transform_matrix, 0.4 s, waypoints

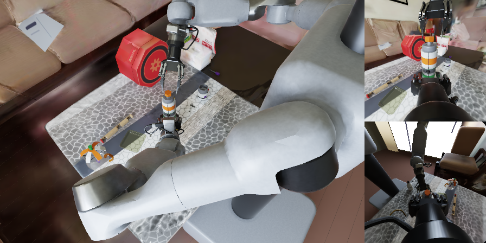R 460 -25 298, -32 63 -71, 89 46 0, 54. L 459 -14 155, 58 -67 -46, -75 -66 0, 56. Camera 28 449 992, 36 -46 -82, -79 -62 0
right matrix: -0.326 0.889 -0.320 0.460 0.632 0.457 0.625 -0.025 0.702 0.002 -0.712 0.298; gripper: 0.054
left matrix: 0.303 -0.754 0.582 0.459 -0.349 -0.657 -0.669 -0.014 0.887 0.000 -0.462 0.155; gripper: 0.056

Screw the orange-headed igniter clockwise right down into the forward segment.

right matrix: -0.472 0.818 -0.329 0.463 0.670 0.575 0.469 -0.021 0.573 0.001 -0.820 0.301; gripper: 0.014
left matrix: 0.304 -0.754 0.582 0.459 -0.348 -0.657 -0.669 -0.014 0.887 0.000 -0.462 0.154; gripper: 0.015
